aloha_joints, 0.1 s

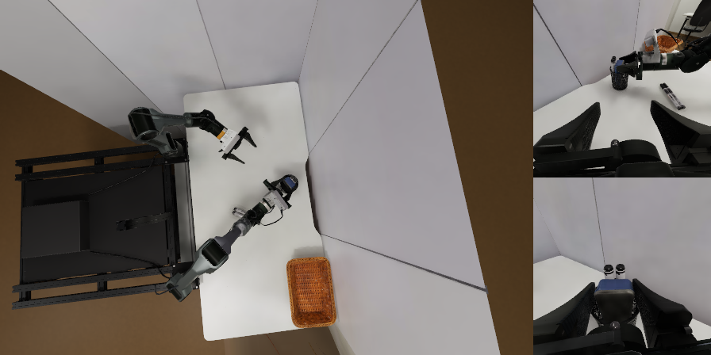R joints 34 137 -81 1 -42 -2, 508 66 124, 80 57 -18, 58 -81 -1, 56. L joints 13 87 -33 82 -52 -47, 346 214 181, 66 -60 -44, -67 -74 0, 84. Camera 392 -58 1320, 2 14 -99, 99 -13 0
[0.224, 1.510, -0.567, 1.436, -0.904, -0.812, 0.84, 0.585, 2.394, -1.407, 0.019, -0.725, -0.029, 0.56]

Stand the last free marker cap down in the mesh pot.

[0.224, 1.510, -0.567, 1.436, -0.904, -0.812, 0.85, 0.582, 2.397, -1.407, 0.020, -0.727, -0.025, 0.15]
